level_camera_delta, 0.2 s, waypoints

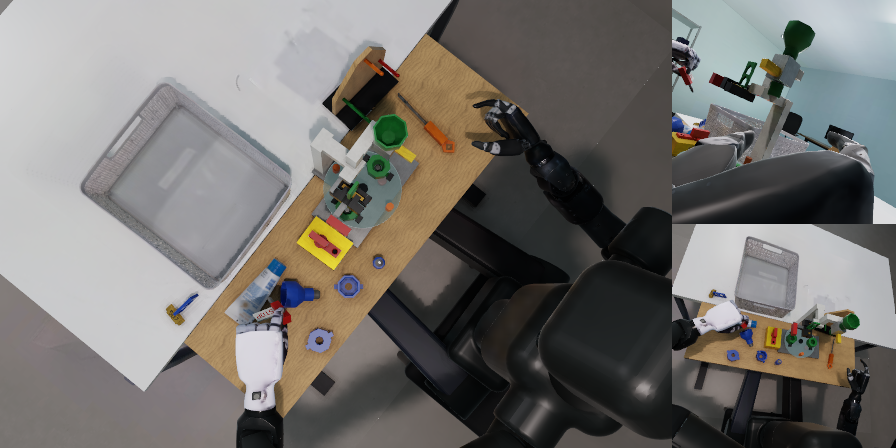R 270 1182 308, -90 -38 -22, -5 -40 91, 61, tips -31 85 163, -35 162 176, -32 94 110, -52 98 108, -68 101 103. L -95 1166 -45, 23 77 60, -6 -60 80, 14, tips -6 114 158, -5 155 166, 9 105 109, 27 109 111, 48 115 108. Camera 1351, 0 99 10, 100 0 0

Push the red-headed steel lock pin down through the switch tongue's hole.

R500500500 L515491501503491484486t500500500i500500500
